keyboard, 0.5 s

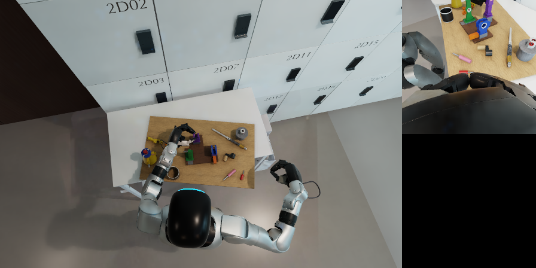R 314 1024 226, -78 58 22, 31 6 95, 0, tips -25 84 130, -23 89 123, -55 42 57. L -18 1079 410, 97 18 13, -12 -2 99, 19, tips 25 68 127, 30 97 126, 56 43 50. Camera 1181, 1 93 36, 100 -1 0

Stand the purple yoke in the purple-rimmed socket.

L> f1 x19
